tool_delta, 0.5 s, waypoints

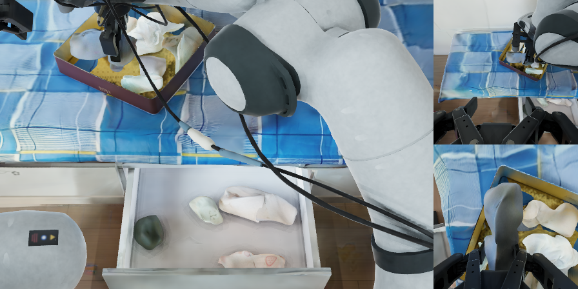R -213 761 780, -6 100 -2, 12 2 99, 53. L -332 508 552, 1 88 48, 100 0 -2, 89. Camera 851, 0 82 57, 100 0 0

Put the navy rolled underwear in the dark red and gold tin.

R515509504499500501462
